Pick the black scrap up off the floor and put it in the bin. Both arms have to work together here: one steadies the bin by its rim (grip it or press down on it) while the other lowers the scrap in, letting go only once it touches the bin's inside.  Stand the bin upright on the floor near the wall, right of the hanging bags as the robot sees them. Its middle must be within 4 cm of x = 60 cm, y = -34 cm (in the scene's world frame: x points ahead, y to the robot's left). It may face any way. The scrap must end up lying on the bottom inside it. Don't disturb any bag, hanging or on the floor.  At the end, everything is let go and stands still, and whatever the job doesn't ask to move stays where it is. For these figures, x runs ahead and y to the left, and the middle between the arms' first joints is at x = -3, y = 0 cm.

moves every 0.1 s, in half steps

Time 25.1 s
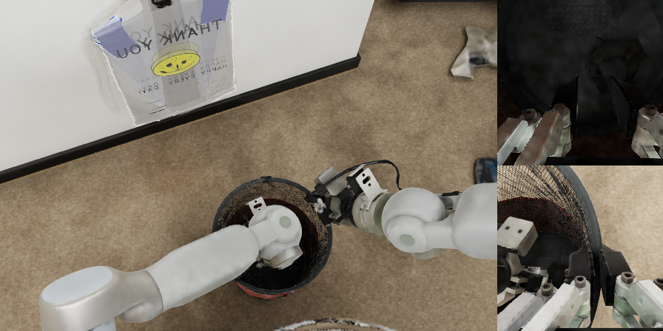C567 R527741334457581539577510563007e632627287 L511787312501600504591497542029e438675265

L504422499e466494495
L506450500
L507448498
L497436497
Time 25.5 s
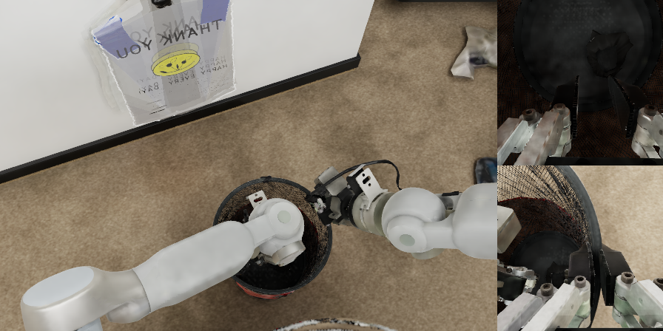C567 R527741334457581539577510563007e632627287 L511776311502600504591497542029e433674265

L500422500
L503446503
L502448501
L497438497e475462526
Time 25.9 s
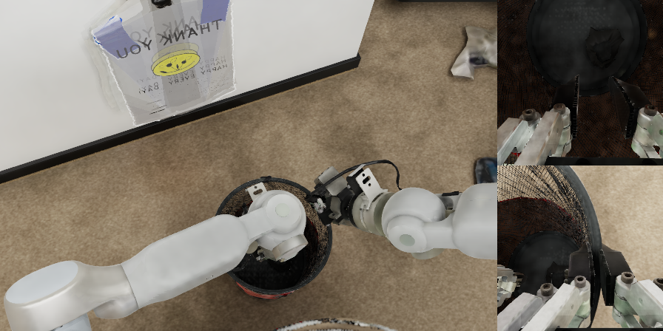C567 R527741334457581539577510563007e632627287 L511764310502600504590496542029e429670267

L500424500e472450535
L497448503
L496450499
L495438494e481456527
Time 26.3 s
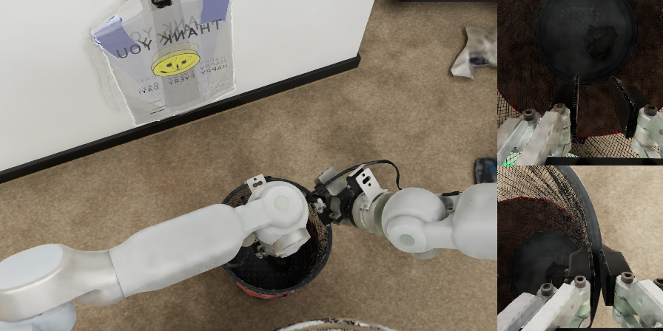C567 R527741334457581539577510563007e632627287 L511752310502600504590496542029e426663272

L499422502e478442535
L496448505
L494452498
L494440494e482448524
